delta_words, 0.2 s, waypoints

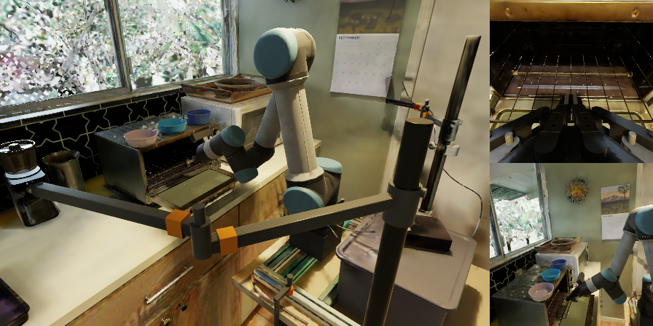R -222 491 1051, -66 58 48, 59 0 81, 3. Camera 642, 0 42 91, 100 0 0

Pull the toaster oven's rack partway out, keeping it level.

R right 3 up 1 near 4 tipaway 0 close 3
